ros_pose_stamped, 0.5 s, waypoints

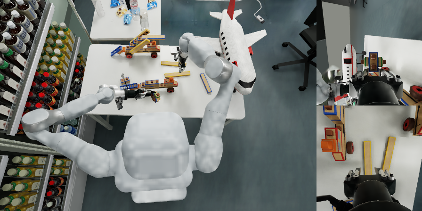R 613 -209 89, 0 4 -100, 100 1 0, 48. L 413 -13 161, 13 -91 -39, -3 39 -92, 31. Camera -27 -25 1216, 32 -1 -95, -6 -100 -1
right_pose: {position: {x: 0.6133, y: -0.2093, z: 0.0891}, orientation: {x: -0.703, y: -0.711, z: -0.015, w: 0.013}}
right_gripper: {position: 0.0476}
left_pose: {position: {x: 0.4130, y: -0.0135, z: 0.1606}, orientation: {x: -0.049, y: 0.831, z: -0.552, w: 0.047}}
left_gripper: {position: 0.0313}

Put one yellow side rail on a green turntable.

right_pose: {position: {x: 0.6164, y: -0.2146, z: 0.0735}, orientation: {x: -0.692, y: -0.722, z: -0.004, w: 0.005}}
right_gripper: {position: 0.0479}
left_gripper: {position: 0.0000}
